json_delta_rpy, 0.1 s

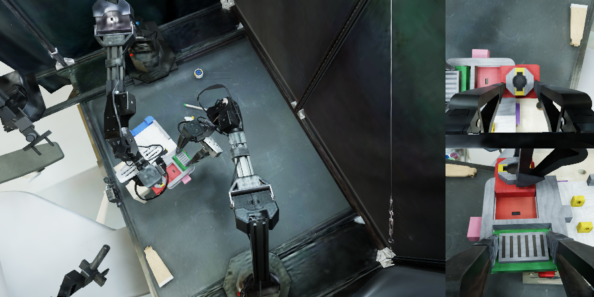R -44 -29 174, -85 -24 -48, -27 96 -1, 43. L -141 -53 172, 11 -44 -89, -97 -25 1, 40. Camera -40 -298 1037, 13 27 -95, 90 -44 0

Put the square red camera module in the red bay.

{"right": {"grip": 0.00}, "left": {"position": {"x": 3.1, "y": 0.4, "z": 0.1}, "grip": 0.00}}
